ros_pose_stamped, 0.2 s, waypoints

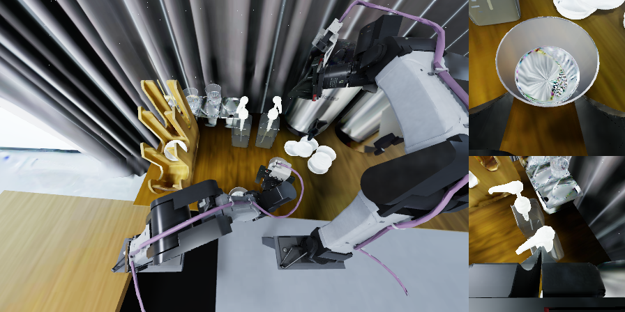R 464 -212 310, 45 80 -38, 87 -50 -1, 0. L 281 -190 19, 85 -38 -36, -40 -92 0, 86. Camera 54 -10 586, 51 -1 -86, -1 -100 0
right_pose: {position: {x: 0.4641, y: -0.2119, z: 0.3101}, orientation: {x: -0.721, y: -0.413, z: -0.478, w: 0.284}}
right_gripper: {position: 0.0000}
left_pose: {position: {x: 0.2806, y: -0.1901, z: 0.0189}, orientation: {x: 0.806, y: -0.169, z: 0.554, w: 0.117}}
left_gripper: {position: 0.0861}

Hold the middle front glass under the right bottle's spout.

right_pose: {position: {x: 0.4641, y: -0.2119, z: 0.3101}, orientation: {x: -0.721, y: -0.414, z: -0.478, w: 0.284}}
left_pose: {position: {x: 0.2972, y: -0.2005, z: 0.0186}, orientation: {x: 0.804, y: -0.184, z: 0.552, w: 0.121}}
left_gripper: {position: 0.0866}
